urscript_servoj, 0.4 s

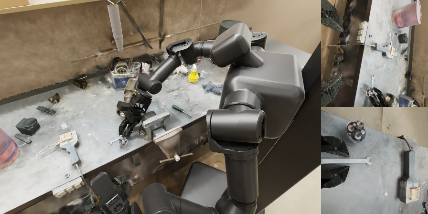R joints -83 -10 110 -73 -90 25 -6, 521 142 12, 32 56 -77, 87 -50 0, 24. L joints 18 21 45 -131 -3 54 -69, 378 443 137, 75 -31 -59, -38 -93 1, 95. Camera 56 591 826, 31 -65 -70, -90 -43 -1
servoj([-1.4467, -0.1787, 1.9181, -1.2722, -1.5667, 0.4307, -0.1009]) # right
rq_move(189) # right
servoj([0.3115, 0.3687, 0.7879, -2.2844, -0.0577, 0.9500, -1.2047]) # left
rq_move(0) # left

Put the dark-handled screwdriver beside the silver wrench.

servoj([-1.4764, -0.1849, 1.9227, -1.2827, -1.5549, 0.4427, -0.0522]) # right
rq_move(185) # right
